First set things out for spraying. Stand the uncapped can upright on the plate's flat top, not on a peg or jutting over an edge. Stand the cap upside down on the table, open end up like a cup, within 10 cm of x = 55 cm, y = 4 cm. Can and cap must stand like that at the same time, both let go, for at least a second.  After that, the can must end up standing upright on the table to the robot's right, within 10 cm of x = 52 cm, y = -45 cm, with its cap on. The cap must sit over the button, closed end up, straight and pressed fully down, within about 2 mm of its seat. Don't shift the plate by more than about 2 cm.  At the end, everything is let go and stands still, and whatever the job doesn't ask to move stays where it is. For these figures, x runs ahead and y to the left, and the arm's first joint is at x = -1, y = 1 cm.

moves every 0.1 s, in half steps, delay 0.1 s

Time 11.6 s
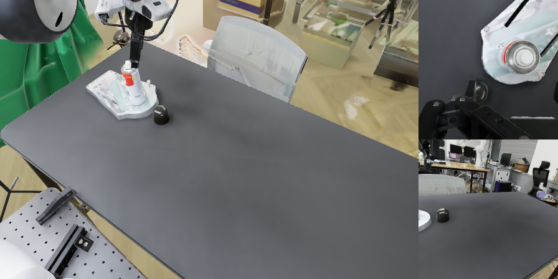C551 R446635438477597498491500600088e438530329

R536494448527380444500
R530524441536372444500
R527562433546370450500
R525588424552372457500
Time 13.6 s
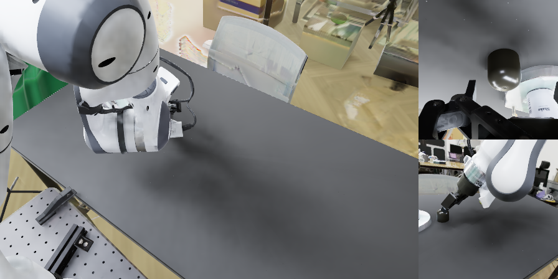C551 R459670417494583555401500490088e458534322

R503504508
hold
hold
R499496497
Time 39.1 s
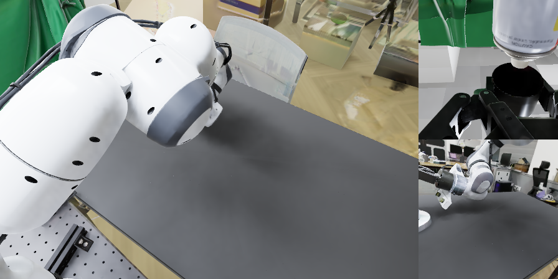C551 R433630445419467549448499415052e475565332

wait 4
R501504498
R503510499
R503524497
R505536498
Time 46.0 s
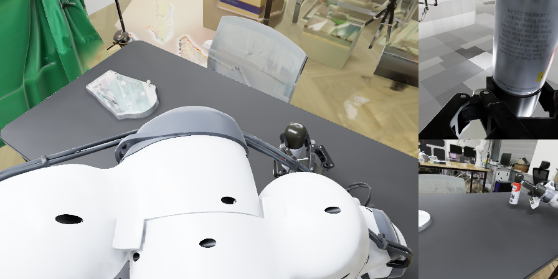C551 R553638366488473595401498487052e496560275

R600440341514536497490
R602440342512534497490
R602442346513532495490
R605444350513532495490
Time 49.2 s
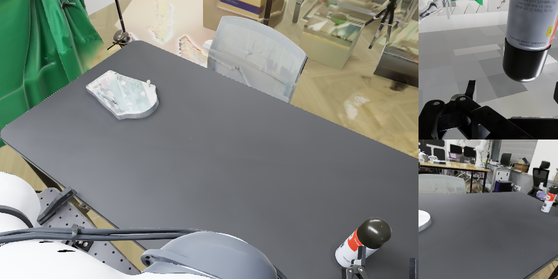C551 R585642301525470592404501527088e495570251

R478436486506496501500
R479446497506496501500
R482450501506496501500
R484450502506496501500
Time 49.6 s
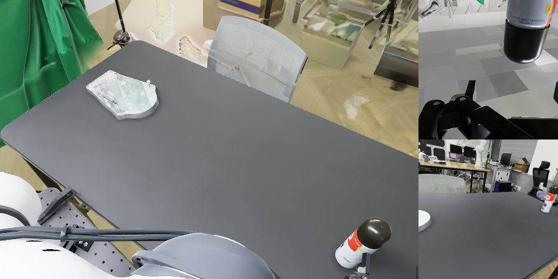C551 R583638296526470592404500527088e493566250

R487450501506496501500
R487450501506496501500
R491456500
R494470499
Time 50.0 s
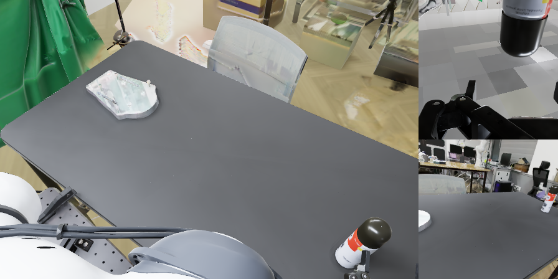C551 R582635297525469592404500526088e493565250

R496484498
R499498497
R499504497
R501506498
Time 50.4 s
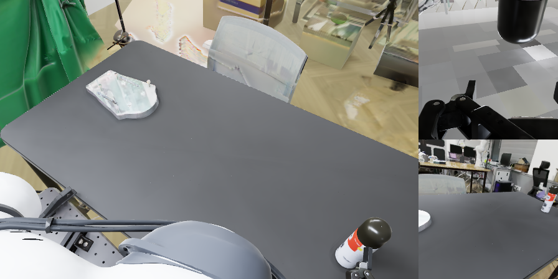C551 R581631297524468592403499525088e491561250

R503504499
R504504500
R504502500
R504502500
R504502500
R504502500
R504502500
R504502500
R504502500
R504502500
R504502500
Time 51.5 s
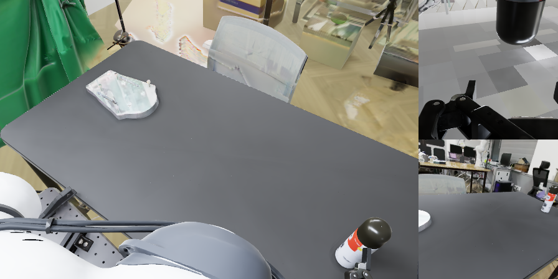C551 R581631296525468591403499526088e491562250

hold
hold
hold
hold
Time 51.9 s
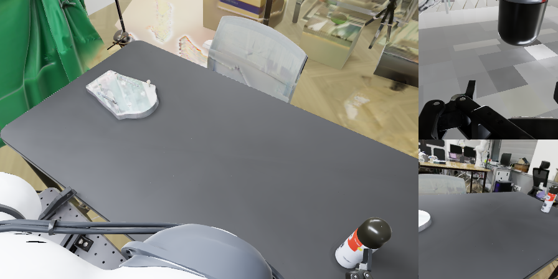C551 R581632296525468591403499526088e492562250

hold
hold
hold
hold
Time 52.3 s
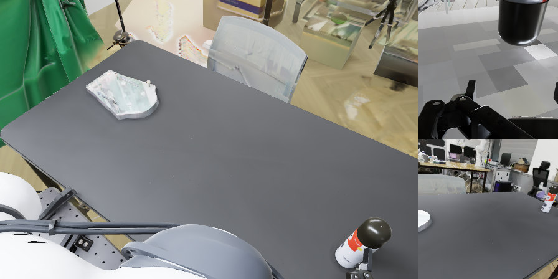C551 R582632296524468591403499526088e492563250

done
